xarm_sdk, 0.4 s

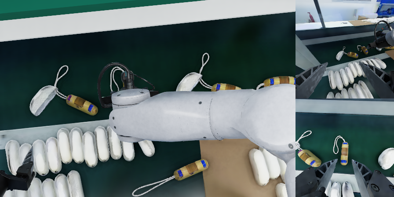R 503 45 66, 50 0 -87, 1 -100 0, 38. L 353 307 207, 78 -20 -59, -24 -97 1, 83. Camera 163 37 1001, 32 -4 -95, -12 -99 0
right.set_servo_cartesian([503.3, 45.2, 66.1, 179.7, -29.9, 0.6])
right.set_gripper_position(392)
left.set_servo_cartesian([352.8, 306.9, 207.1, 179.4, -54.1, -13.6])
left.set_gripper_position(850)

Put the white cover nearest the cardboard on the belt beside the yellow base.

right.set_servo_cartesian([421.0, 28.9, 57.7, 179.2, -26.4, 17.2])
right.set_gripper_position(395)
